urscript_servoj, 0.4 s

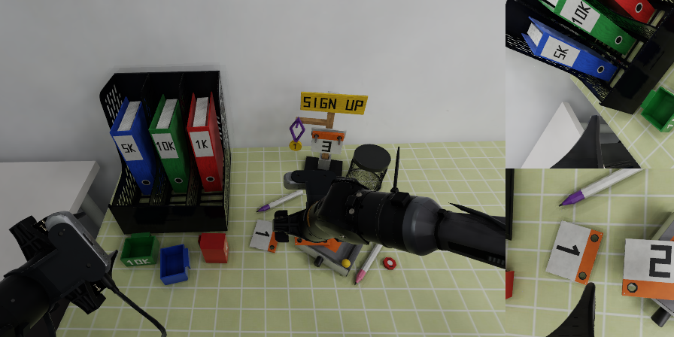R joints 46 100 -62 -22 37 61, 309 -56 91, 41 10 -91, 3 -100 -9, 83. L joints -8 38 -24 9 25 45, 232 285 210, 84 -2 -54, -47 -52 -71, 69. Camera 23 24 591, 67 4 -74, 0 -100 -5
servoj([0.7967, 1.7506, -1.0847, -0.3926, 0.6448, 1.0585]) # right
rq_move(43) # right
servoj([-0.1319, 0.6548, -0.4158, 0.1637, 0.4311, 0.7910]) # left
rq_move(78) # left

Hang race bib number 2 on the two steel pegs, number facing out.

servoj([0.8005, 1.7643, -1.1189, -0.4915, 0.7597, 1.1609]) # right
rq_move(45) # right
rq_move(79) # left
